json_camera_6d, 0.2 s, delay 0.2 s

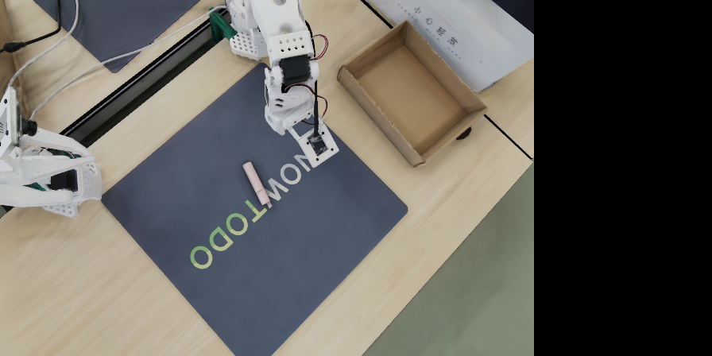R 41 -89 563, 0 29 96, -81 56 -17, 42. Camera 616, 5 -19 -98
{"arm": {"position": [0.041, -0.089, 0.563], "rotation": [0.582, 0.778, -0.235, -0.813, 0.557, -0.172], "gripper": 0.042}}

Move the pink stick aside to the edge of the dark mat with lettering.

{"arm": {"position": [0.023, -0.057, 0.569], "rotation": [0.583, 0.786, -0.207, -0.813, 0.558, -0.168], "gripper": 0.042}}
